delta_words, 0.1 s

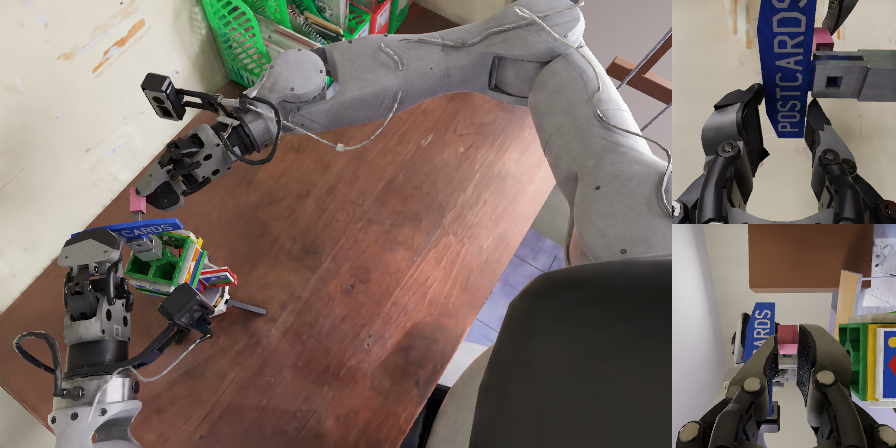R -243 515 243, -79 -1 -61, 0 100 0, 13. L -266 484 163, -15 0 99, 1 100 0, 27. Camera 903, 0 93 36, 100 0 0

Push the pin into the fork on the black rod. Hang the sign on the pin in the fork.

R near 3 tipaway 0 close 13 L tipaway 0 close 27
